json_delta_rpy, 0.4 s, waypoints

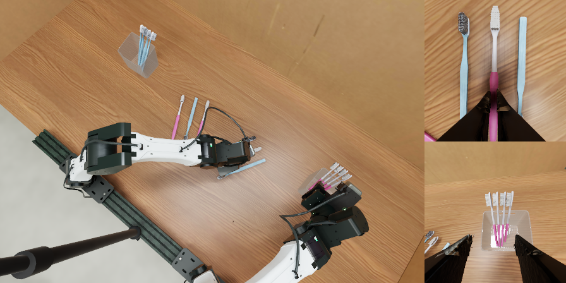R 421 -375 181, 75 3 -66, -4 -100 -9, 54. L 356 -95 33, 33 -18 -93, -52 -86 -1, 11. Camera 170 -147 946, 21 15 -97, 62 -79 1

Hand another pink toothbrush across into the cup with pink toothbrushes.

{"right": {"position": {"x": -10.2, "y": 55.7, "z": 37.5}, "rotation": {"roll": 5.8, "pitch": 0.3, "yaw": 3.4}, "grip": 0.56}, "left": {"position": {"x": 4.0, "y": -0.5, "z": 66.6}, "rotation": {"roll": -7.7, "pitch": -4.7, "yaw": -3.0}, "grip": 0.00}}
